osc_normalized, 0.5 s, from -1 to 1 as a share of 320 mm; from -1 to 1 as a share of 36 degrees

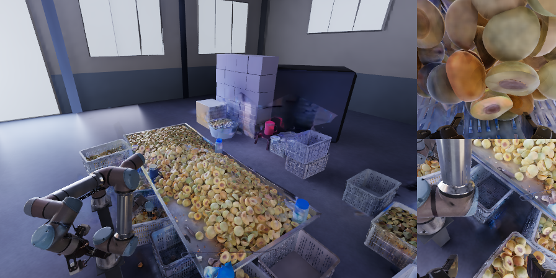R -8 -600 786, 45 19 -87, 65 -74 17, 87. L 392 243 179, 11 66 -75, -97 25 8, 76. Camera 106 -1429 1685, 45 79 -41, 87 -50 0

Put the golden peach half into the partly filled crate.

[0.000, 0.000, 0.000, 0.000, 0.000, 0.000, -1.00, -0.154, -0.169, 0.401, -0.333, 0.489, -0.177, -0.72]
